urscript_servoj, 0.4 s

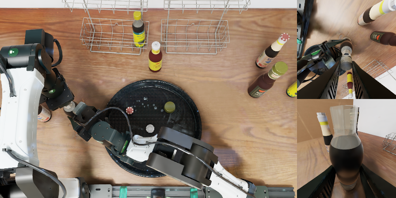R joints 68 132 67 53 14 3, 263 277 97, 58 79 -20, 80 -60 0, 51. L joints 5 90 87 -87 1 -116, 268 278 219, 1 0 -100, 84 54 0, 28. Camera 28 30 896, 34 1 -94, 0 -100 0
servoj([1.1814, 2.3067, 1.1720, 0.9263, 0.2366, 0.0537]) # right
rq_move(114) # right
servoj([0.0891, 1.5676, 1.5168, -1.5161, 0.0114, -2.0324]) # left
rq_move(176) # left

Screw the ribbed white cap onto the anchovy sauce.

rq_move(229) # right
servoj([0.0983, 1.5676, 1.5062, -1.5105, 0.0096, -2.0353]) # left
rq_move(180) # left
